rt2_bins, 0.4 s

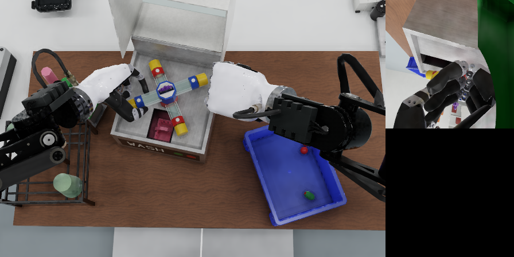R 406 -44 231, 0 3 -100, 26 96 3, 35, tips -56 110 186, -63 169 204, -63 120 151, -83 124 141, -103 129 132. L 432 122 171, -13 -76 -63, 98 0 -19, 25, tips 36 114 188, 39 176 198, 43 127 147, 64 131 139, 85 135 132. Camera 159 4 976, 26 3 -96, 2 -100 -3

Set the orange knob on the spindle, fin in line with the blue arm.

0 134 162 135 132 130 125 255 128 128 128 128 128 128 128 128 128 128 128 128 128 128 128 128 128 128 128 128 128 255 128 128 128 128 128 128 128 128 128 128 128 128 128 128 128
